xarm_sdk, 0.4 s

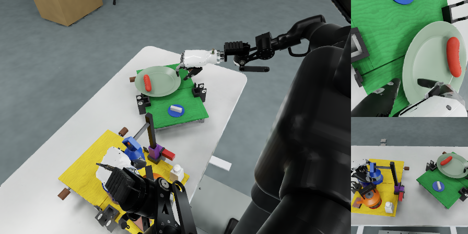R 480 -265 52, 40 40 -83, 75 37 54, 24, tips -17 120 199, -18 163 215, -29 117 165, -49 121 160, -70 124 156. L 372 183 150, 8 -71 -70, 99 13 -2, 34, tips 20 103 206, 21 167 209, 30 114 157, 51 119 153, 72 124 149. Camera 112 398 697, 33 -55 -77, -86 -51 0
right.set_servo_cartesian([479.6, -264.6, 52.5, 146.6, -8.5, 122.0])
right.set_gripper_position(215)
right.move_thumb(-16.6, 119.6, 198.8)
right.move_index(-17.7, 162.7, 214.5)
right.move_middle(-28.6, 117.0, 164.6)
right.move_ring(-49.4, 121.1, 159.9)
right.move_little(-69.8, 124.2, 155.5)
left.set_servo_cartesian([372.4, 183.0, 150.4, -178.2, 45.5, 98.7])
left.set_gripper_position(284)
left.move_thumb(19.9, 102.6, 206.3)
left.move_index(21.1, 167.1, 209.3)
left.move_middle(30.1, 114.2, 157.4)
left.move_ring(51.0, 119.1, 153.1)
left.move_little(71.7, 124.4, 148.6)

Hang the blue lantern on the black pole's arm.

right.set_servo_cartesian([479.5, -264.0, 52.2, 146.6, -8.4, 122.0])
right.set_gripper_position(196)
right.move_thumb(-16.5, 119.2, 198.9)
right.move_index(-17.7, 163.0, 214.5)
left.set_servo_cartesian([372.7, 172.0, 152.0, -178.5, 45.8, 98.3])
left.set_gripper_position(0)
left.move_thumb(19.9, 102.5, 206.3)
left.move_ring(51.0, 119.1, 153.0)
